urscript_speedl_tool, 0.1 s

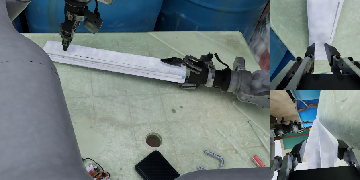R 170 642 603, -98 8 20, 8 100 -2, 62. L -115 644 660, -17 98 4, -19 1 -98, 24. Camera 700, 11 78 62, 99 -14 0

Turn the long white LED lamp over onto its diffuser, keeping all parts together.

speedl(in_tool([0.004, -0.008, 0.001, 0.00, 0.00, 0.00]), a=5) # right
rq_move(76) # right
speedl(in_tool([0.000, 0.000, 0.000, 0.00, 0.00, 0.00]), a=5) # left
rq_move(186) # left
